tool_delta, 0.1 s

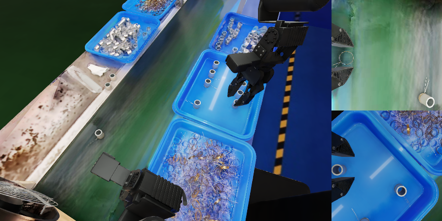R 243 512 364, -17 98 -7, -34 1 94, 39. L -114 582 83, -39 90 18, 42 0 91, 38. Camera 596, 0 85 52, 100 0 0

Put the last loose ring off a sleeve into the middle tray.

R539509498499505500501 L500501507500500500501
